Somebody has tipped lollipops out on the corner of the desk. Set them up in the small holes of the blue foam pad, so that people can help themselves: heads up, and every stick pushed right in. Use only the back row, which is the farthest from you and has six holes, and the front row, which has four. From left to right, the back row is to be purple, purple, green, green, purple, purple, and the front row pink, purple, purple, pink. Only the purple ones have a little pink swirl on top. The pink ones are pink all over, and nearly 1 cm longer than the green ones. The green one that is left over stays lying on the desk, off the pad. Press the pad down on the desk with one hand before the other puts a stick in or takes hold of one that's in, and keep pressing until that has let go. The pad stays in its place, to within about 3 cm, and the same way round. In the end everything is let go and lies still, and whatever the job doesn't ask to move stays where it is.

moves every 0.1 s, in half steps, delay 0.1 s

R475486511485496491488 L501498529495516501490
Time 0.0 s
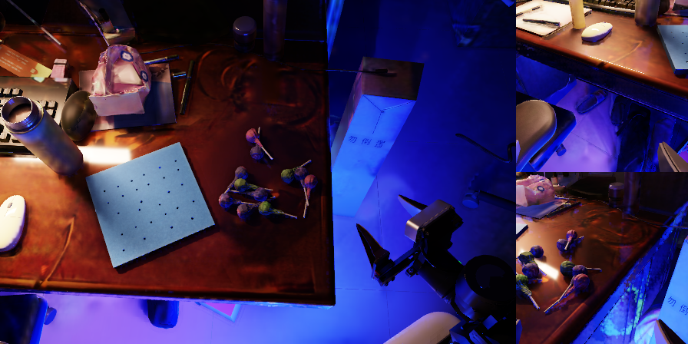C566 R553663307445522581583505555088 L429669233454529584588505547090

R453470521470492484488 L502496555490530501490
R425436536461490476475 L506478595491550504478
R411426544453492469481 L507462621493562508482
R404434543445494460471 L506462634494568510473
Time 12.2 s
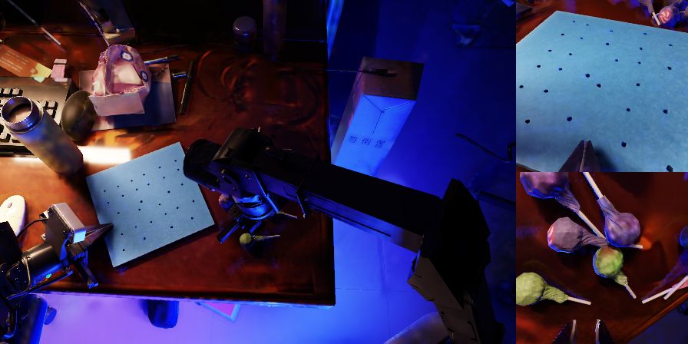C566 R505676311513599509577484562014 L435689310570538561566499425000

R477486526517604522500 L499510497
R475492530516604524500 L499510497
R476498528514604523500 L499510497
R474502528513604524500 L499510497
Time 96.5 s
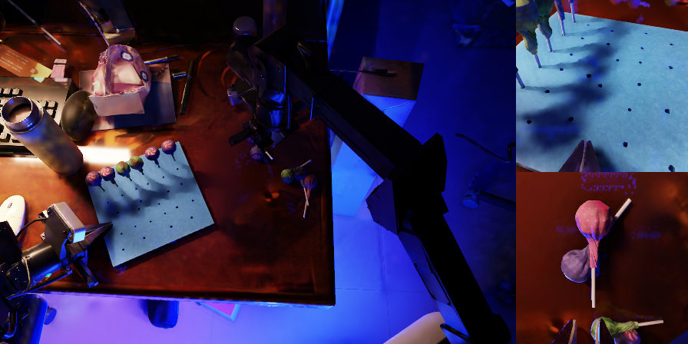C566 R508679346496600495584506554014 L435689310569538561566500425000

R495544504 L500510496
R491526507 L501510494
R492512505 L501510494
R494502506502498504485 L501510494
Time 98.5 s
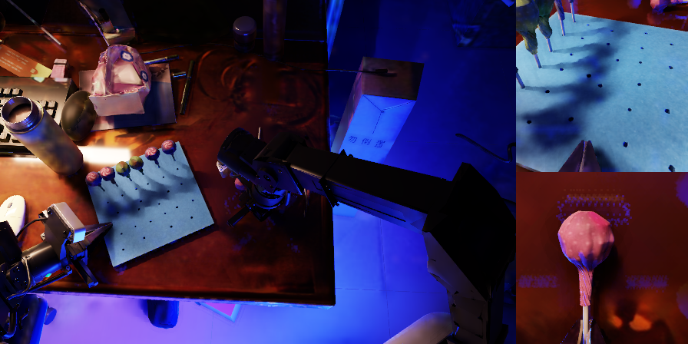C566 R504690321489599512575500566009 L435689310569538561566500425000

R495496504 L501510494
R495494504 L501510494
R495496504 L503510495
R497478501499500502500 L503510495
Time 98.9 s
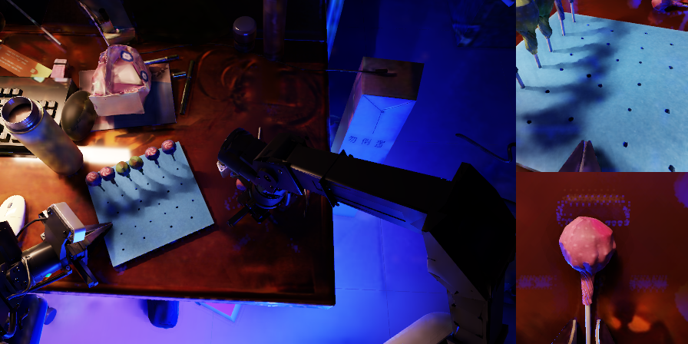C566 R504690321489599512575500566014 L435689310569538561566500425000

R498462499 L501510494
R494442506482500487500 L501510494
R487432513466500475500 L501510494
R495448509460498469500 L501510494
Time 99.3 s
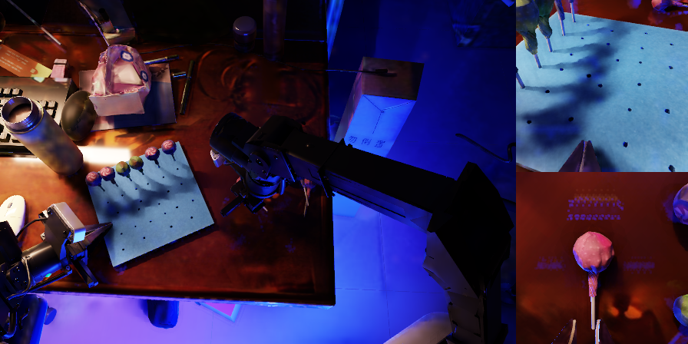C566 R501681324491599509576501565014 L435689310569538561566500425000

R509466493460498469500 L501510494
R512484484475498480500 L501510494
R514496480486498489500 L503510495
R507500488493498496500 L503510495
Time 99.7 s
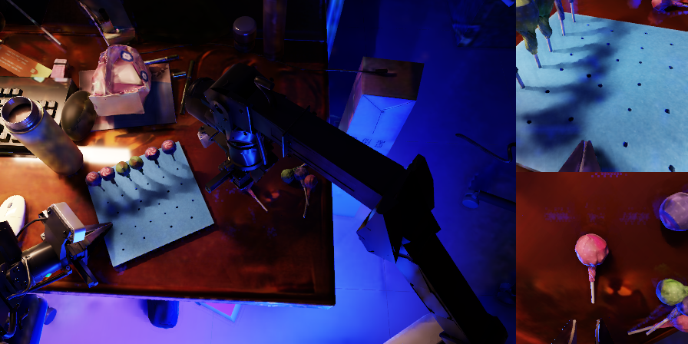C566 R500675326506600492576501565014 L435689310569538561566500425000

R501500494 L501510494
R501502494 L500510496
R501502494 L501510494
R500502496 L501510494
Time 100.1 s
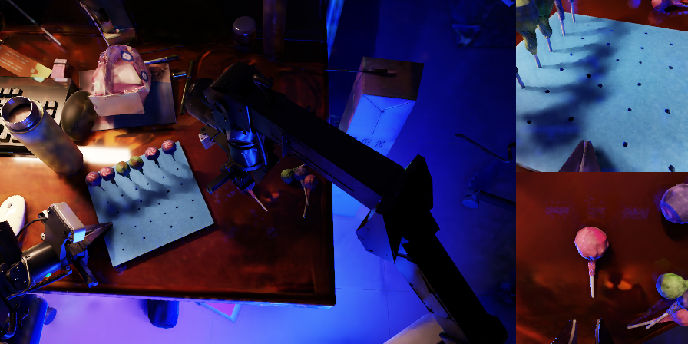C566 R500675325507599491576501565014 L435689310569538561566500425000

L501510494
L501510494
L501510494
R502518497496500495500 L503510495
R505536496492500493500 L503510495
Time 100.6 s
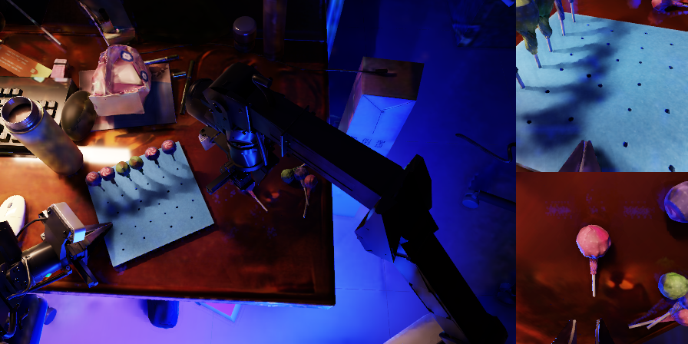C566 R500675325507599490575501566014 L435689310569538561566500425000

R506554494490500489500 L501510494
R504560493490498489500 L501510494
R503554495492500490500 L501510494
R501546498494500494500 L501510494
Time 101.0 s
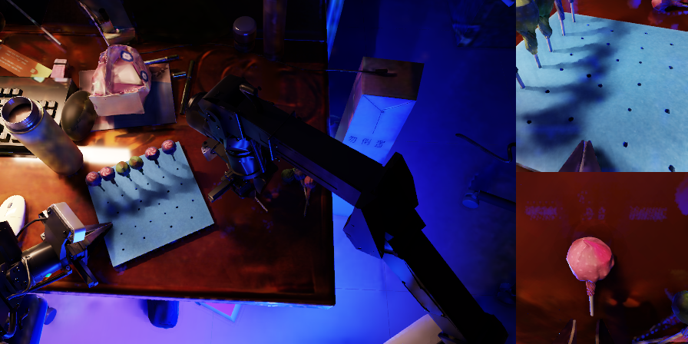C566 R501685324513598484575501566014 L435689310569538561566500425000

R500530500 L501510494
R500520500 L503510495
R499510502500500500485 L503510495
R499504502500500500485 L501510494
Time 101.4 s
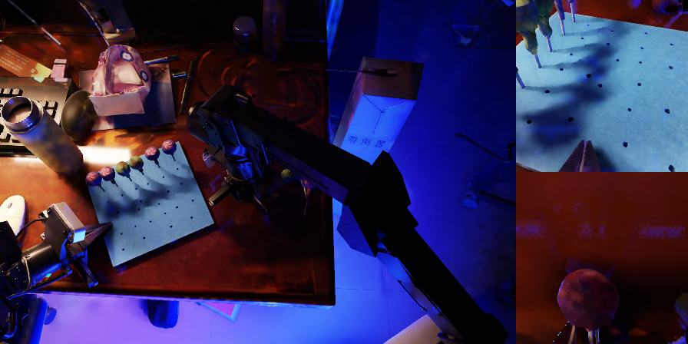C566 R501690324515597482575500566010 L435689310569538561566500425000

R500488500501500503495 L501510494
R500474500504500505500 L501510494
R498452503507500509500 L501510494
R493434508511500513500 L501510494
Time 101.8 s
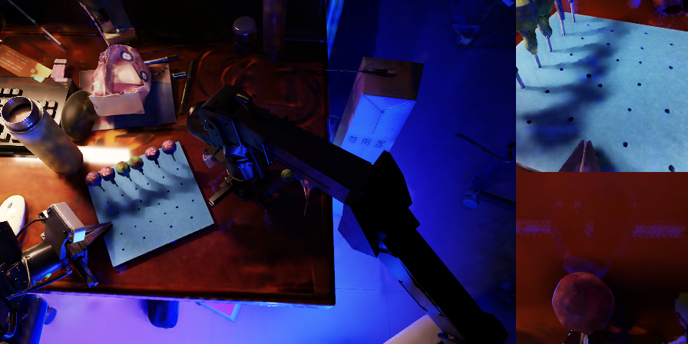C566 R501689324514598483575501566002 L435689310569538561566500425000

R495438509509500512498 L501510494
R497450505508500510498 L501510494
R501472503504500505498 L503510495
R502486501 L503510495
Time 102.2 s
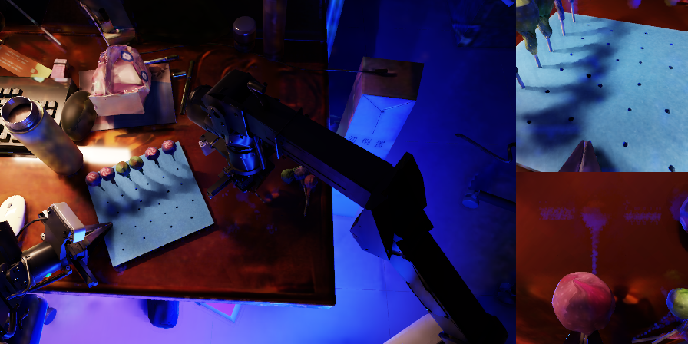C566 R500680325507599488575503566002 L435689310569538561566500425000

R500494500 L501510494
R500494500 L501510494
R500494500 L501510494
R502494501 L501510494
R502494501 L501510494
R500494500 L503510495
L503510495
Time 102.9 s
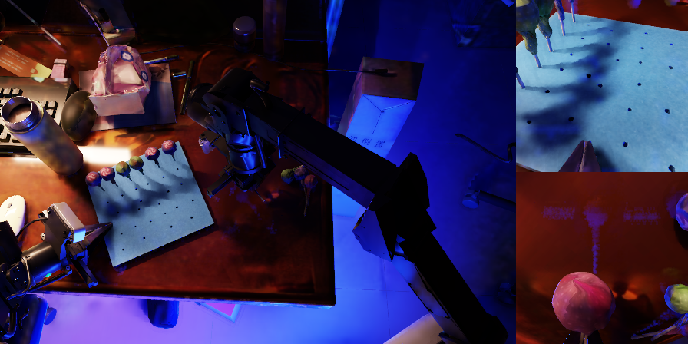C566 R500678325507599488575503566002 L435689310569538561566500425000

L501510494
L501510494
R477488491505492515498 L501510494
R457478482513482529498 L501510494
R417460467524466554498 L501510494
R389452459531454570498 L501510494
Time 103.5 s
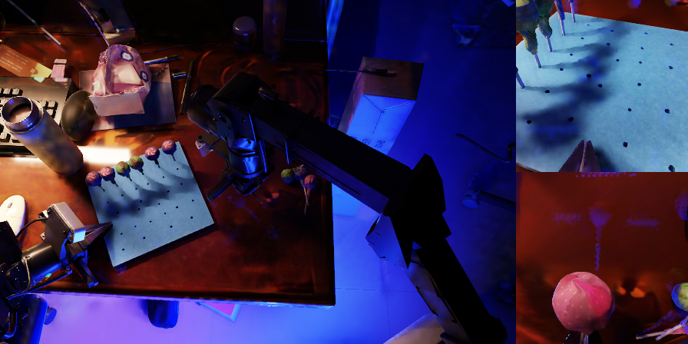C566 R497675322498600493570507571002 L435689310569538561566500425000

R371454455535446582498 L503510495
R365460457536444587498 L503510495
R362476454537446590498 L501510494
R358484452538448593498 L501510494
